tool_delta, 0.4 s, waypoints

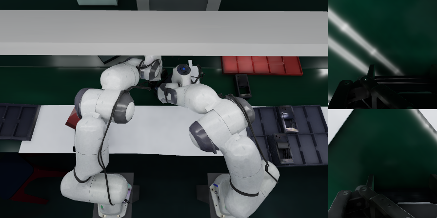R 68 1176 555, -8 99 8, -73 0 -69, 85. L -29 1175 625, 9 99 -9, 71 0 70, 86. Camera 1184, 0 93 36, 100 0 0

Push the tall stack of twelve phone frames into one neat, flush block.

R501501509500500500500 L501497511500500500499
